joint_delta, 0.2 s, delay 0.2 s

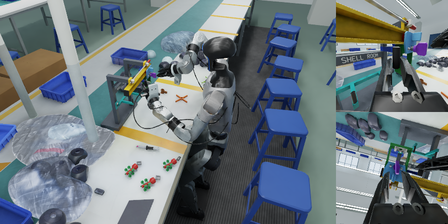R joints -127 -57 104 -40 -41 10 84, 320 -78 270, 89 -16 -44, 5 97 -25, 23. L joints -32 17 -15 -1 -27 1 -22, 375 -6 233, 65 -69 33, -73 -69 -1, 14. Camera -34 966 893, 22 -75 -63, -96 -28 0

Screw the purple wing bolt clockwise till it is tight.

R510515503516495509501499 L500500500500500500500486
